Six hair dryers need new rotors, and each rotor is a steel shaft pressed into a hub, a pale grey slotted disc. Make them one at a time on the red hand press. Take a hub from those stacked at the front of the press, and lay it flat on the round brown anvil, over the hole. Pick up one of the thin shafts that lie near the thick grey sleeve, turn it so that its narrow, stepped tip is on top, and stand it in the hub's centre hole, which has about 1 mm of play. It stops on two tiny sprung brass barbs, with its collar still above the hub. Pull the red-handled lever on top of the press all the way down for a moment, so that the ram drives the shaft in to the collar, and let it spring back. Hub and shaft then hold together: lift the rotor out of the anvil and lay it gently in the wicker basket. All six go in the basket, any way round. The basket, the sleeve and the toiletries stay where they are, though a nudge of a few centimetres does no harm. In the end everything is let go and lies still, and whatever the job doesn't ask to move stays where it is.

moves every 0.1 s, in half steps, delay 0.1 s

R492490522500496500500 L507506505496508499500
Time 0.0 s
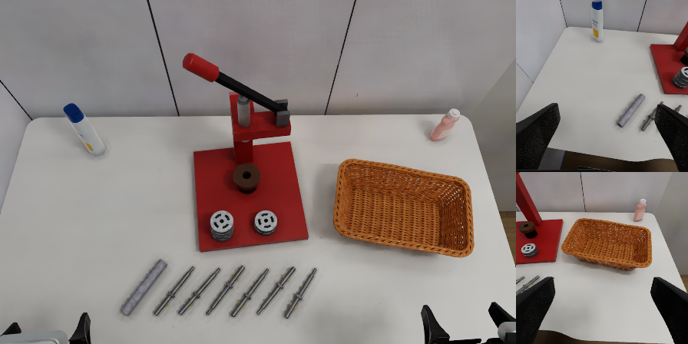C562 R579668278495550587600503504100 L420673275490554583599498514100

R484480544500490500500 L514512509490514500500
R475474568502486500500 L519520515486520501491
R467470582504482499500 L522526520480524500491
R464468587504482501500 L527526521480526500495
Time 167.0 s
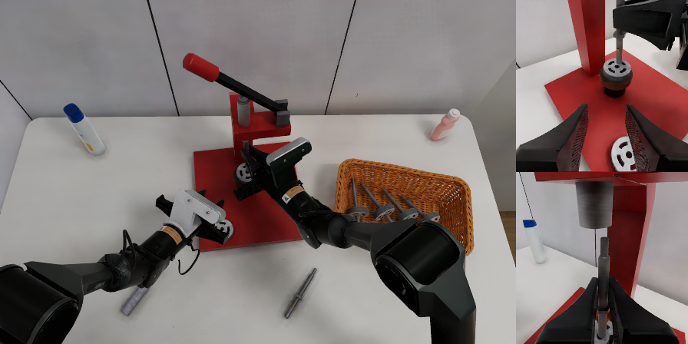C562 R495691364441511580581502559010 L478704341545546577586501449038

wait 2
R498502498
R496508499
R496512499
R498512500
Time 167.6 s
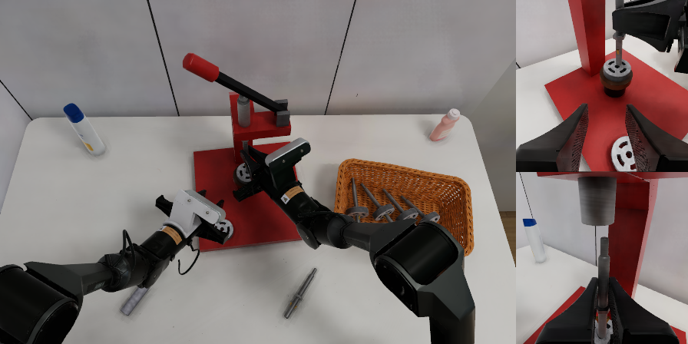C562 R494692364441512580581501559010 L478704341545546577586501449038

R500510500502500502490
R500510500505502503490
R502514500
R504514499505500503490
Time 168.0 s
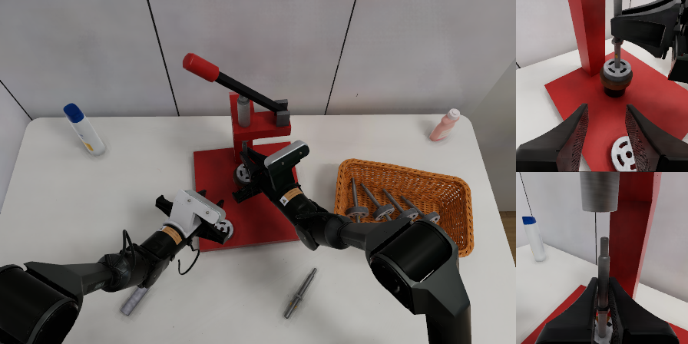C562 R494694364441511580581501559010 L478704341545546577586501449038

R506510497507500505490
R507506496507500505490
R507510495505500505490
R509514494
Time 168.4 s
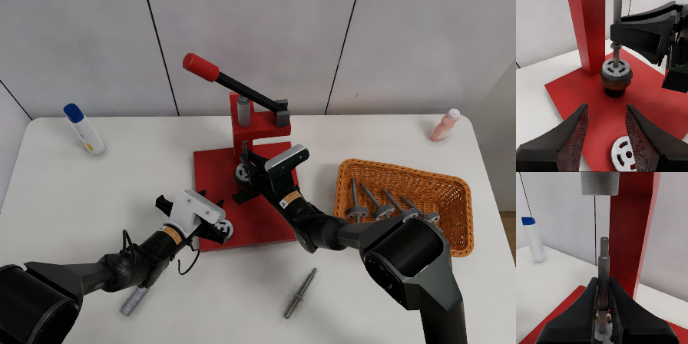C562 R494695364441508581581501559010 L478704341545546577586501449038

R507518495505500503490
R507522496
R507518496
R507512496
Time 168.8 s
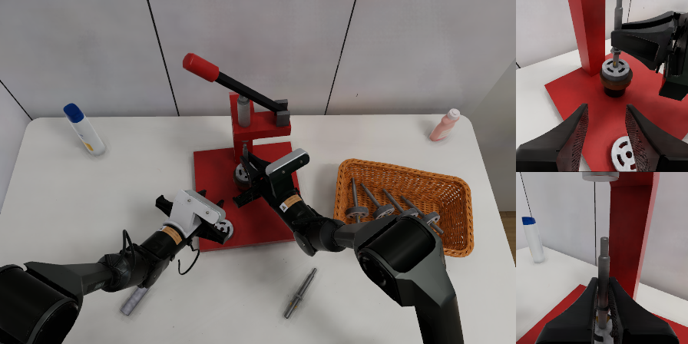C562 R494697364441506581581501559010 L478704341545546577586501449038

R507504496
R506502497
R506502497
R506502497
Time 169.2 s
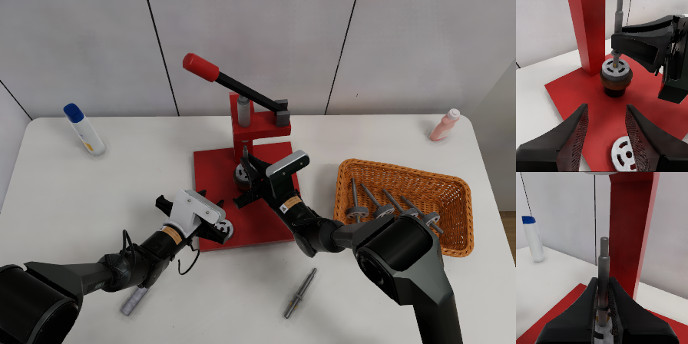C562 R494698363441505581581501559010 L478704341545546577586501449038

R504502497
R502502498
hold
hold
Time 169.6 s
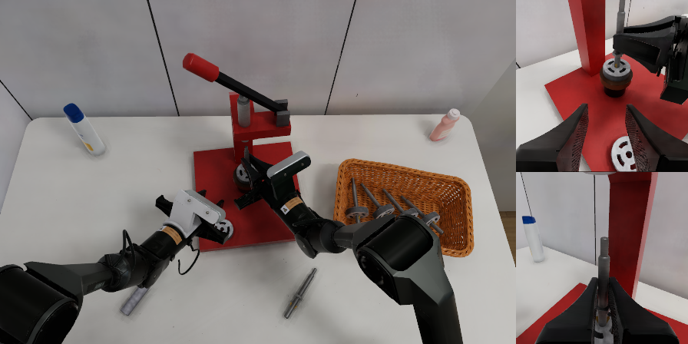C562 R495698363441505581581501559010 L478704341545546577586501449038

R500502500500500502520 L500476502504500497494
R500500500500500502520 L503450504507498495494
R500500500500500500516 L503426506511498494493
R500506500 L504418507513498493495
R500506500 L504414511513498493500
